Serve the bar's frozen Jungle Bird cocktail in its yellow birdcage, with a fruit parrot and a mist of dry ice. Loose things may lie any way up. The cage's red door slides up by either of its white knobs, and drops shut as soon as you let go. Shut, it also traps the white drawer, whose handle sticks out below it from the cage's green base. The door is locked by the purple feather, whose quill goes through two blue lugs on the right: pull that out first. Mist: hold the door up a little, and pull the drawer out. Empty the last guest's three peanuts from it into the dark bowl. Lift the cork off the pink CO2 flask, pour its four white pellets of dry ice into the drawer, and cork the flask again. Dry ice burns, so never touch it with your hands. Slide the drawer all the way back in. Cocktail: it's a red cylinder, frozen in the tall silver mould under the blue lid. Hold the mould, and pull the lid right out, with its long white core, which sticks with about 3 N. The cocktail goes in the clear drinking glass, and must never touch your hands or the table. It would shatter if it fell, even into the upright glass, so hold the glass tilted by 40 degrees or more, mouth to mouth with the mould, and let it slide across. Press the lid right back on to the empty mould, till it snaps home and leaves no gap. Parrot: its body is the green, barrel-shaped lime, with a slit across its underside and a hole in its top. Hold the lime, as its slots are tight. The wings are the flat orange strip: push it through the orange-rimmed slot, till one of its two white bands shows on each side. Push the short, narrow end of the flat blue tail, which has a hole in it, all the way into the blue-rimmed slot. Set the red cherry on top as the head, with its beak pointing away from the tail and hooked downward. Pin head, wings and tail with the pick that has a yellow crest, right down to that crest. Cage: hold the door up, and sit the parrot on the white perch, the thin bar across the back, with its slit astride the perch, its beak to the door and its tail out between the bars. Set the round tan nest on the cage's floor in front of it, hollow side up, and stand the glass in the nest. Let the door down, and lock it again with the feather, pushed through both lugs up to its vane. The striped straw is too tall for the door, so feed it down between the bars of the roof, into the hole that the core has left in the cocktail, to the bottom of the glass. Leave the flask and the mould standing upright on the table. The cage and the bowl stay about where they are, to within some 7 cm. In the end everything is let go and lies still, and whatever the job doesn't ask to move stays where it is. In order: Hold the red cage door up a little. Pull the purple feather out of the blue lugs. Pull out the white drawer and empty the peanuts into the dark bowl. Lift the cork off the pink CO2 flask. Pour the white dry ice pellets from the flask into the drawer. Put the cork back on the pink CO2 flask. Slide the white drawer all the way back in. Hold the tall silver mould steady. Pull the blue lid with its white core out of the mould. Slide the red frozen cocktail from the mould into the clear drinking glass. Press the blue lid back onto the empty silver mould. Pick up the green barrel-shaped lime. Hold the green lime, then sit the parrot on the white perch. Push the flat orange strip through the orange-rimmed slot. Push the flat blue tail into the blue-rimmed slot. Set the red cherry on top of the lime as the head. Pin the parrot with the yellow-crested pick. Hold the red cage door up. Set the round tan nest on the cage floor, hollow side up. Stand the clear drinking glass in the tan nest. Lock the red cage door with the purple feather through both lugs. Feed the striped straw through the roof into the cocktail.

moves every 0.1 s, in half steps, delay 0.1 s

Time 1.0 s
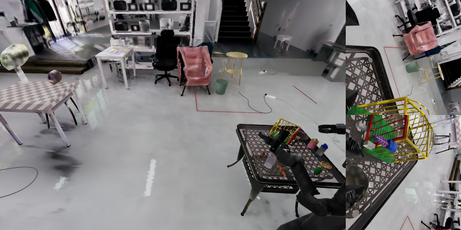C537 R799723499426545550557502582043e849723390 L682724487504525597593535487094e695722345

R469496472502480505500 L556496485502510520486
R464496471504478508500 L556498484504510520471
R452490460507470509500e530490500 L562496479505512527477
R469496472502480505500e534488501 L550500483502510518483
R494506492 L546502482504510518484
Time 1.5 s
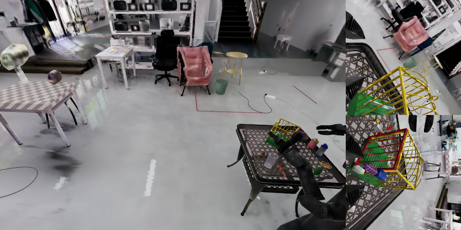C537 R789720490414537534537500593043e854721389 L696722483507523597582554481059e692719338

R498504499 L557500477507512528489
L567508470509516530492
Re519492500 L564510469509516529500
Re523490500 L558518467509514529500
R503506499 L556518466511514529500
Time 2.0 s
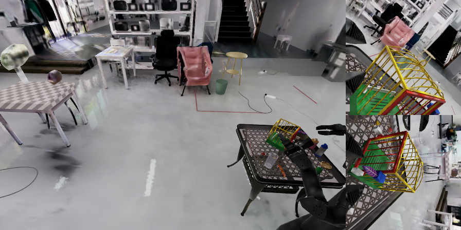C537 R788720490413537533536500593043e857720390 L710722477513517598563575479046e687716332

R501504498 L550526465510514531500
L544532464510514531500
L540534463511514529500
L536536462512514527500
Re515494499 L533542461512514527500
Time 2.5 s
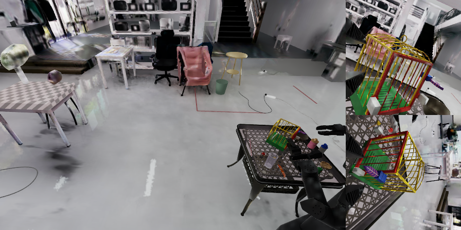C537 R788720490413537533536500593043e858719390 L722727469521509597536592484046e682711328

Re517492500 L529544459512514527500
L524544462512514525500
L517540468510512520500
L511536474507508517500
L506522483503504510500
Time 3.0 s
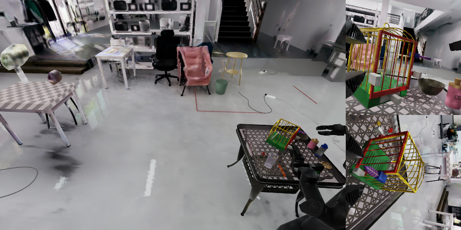C537 R788720490413537533536500593043e860718390 L728736460530503595513599493046e678707326

L507518486504504508500
L507516486506504508500
L507520486504504508500
L504514489504504508500
L504514489502504507500
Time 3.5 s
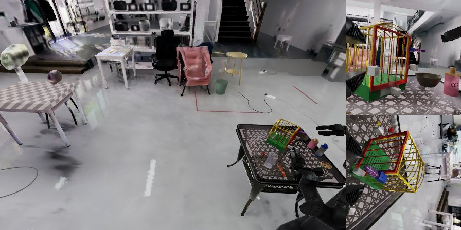C537 R788720490413537533536501593043e860718390 L729739457533501594505600497046e678706325

L503512491502504505500
Re511494499 L505512491502504505500
Re511494499 L503512491502502507500
L502508494
L499506497
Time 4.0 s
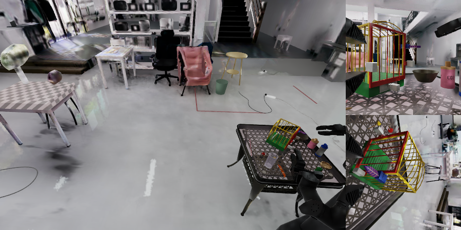C537 R788720490413537533536501593043e861718390 L730741455536500593500600500046e677706326

L499504497
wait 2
R491504501500510500500 L503516527
R480508502502522501500 L508528551
R472506497501522503500 L510528563
R467508497499526502500 L513518561
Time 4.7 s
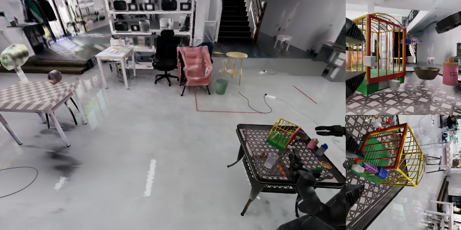C537 R786722491418537544547500588043e857720385 L732746462535500593500600500046e680711331

R464510500499532502500e466510463 L517508561
R457508496499532502500e468506464 L517500550
R460510494499532502500 L513498536
R458510498501530503500 L507500517
R457512502499526502500e465506484 L502500507
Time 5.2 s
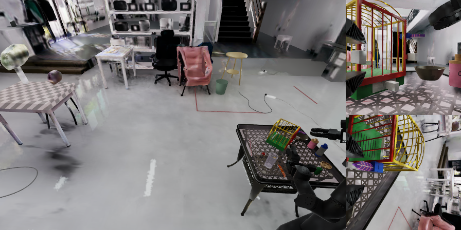C537 R778725492436537568573499568043e847722378 L735747472535500594500600500046e684716339

R463512510499514502500e494504513
R471508515
R483508519
R486504516
R492500512e523498525
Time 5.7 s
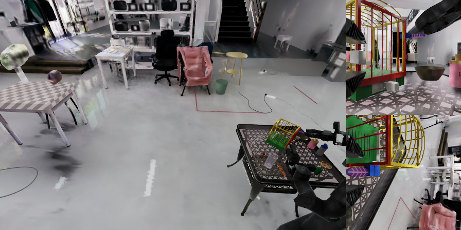C537 R771728495440537571577500564043e844723379 L735747473535500593500600500046e685717340

R492500510e533496528
R494502511
R490502509
R492500512
R492500512e517496525
